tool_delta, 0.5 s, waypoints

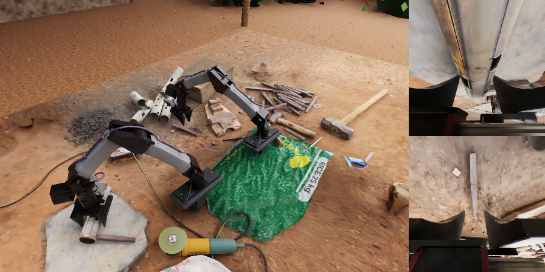R -117 892 1292, -10 99 7, 58 0 81, 50. L -440 895 583, -2 100 9, 100 2 0, 86. Camera 966, 0 61 79, 100 0 0

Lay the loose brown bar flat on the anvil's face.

R497495552500501500501 L514498416501499500501
